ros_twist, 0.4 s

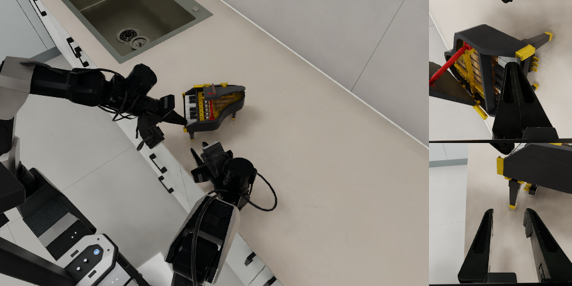R 379 -91 54, 32 94 -15, 95 -33 -1, 29. L 401 -18 94, 54 -53 -65, -45 48 -76, 0. Camera 96 -385 750, 40 33 -85, 63 -77 -1

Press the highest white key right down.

right_twist: {linear: {x: 0.000, y: 0.000, z: 0.000}, angular: {x: 0.00, y: 0.00, z: 0.00}}
right_gripper: {position: 0.030}
left_twist: {linear: {x: 0.001, y: 0.001, z: -0.005}, angular: {x: 0.00, y: 0.00, z: 0.00}}
left_gripper: {position: 0.000}
